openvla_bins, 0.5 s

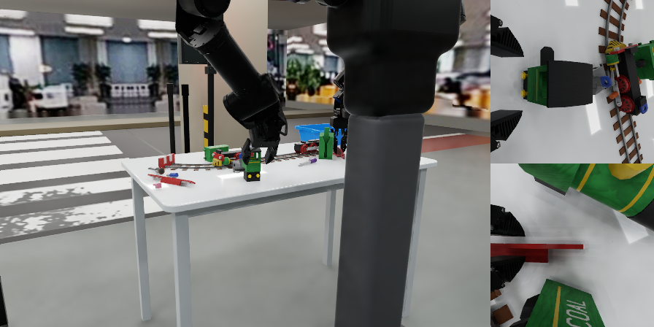R 424 -55 1638, 0 97 23, -100 2 -5, 24. L 35 -15 1167, -16 52 84, 98 -5 22, 59. Camera 344, 0 -97 -23

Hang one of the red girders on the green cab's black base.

128 128 127 128 128 128 0 128 128 128 128 128 128 154
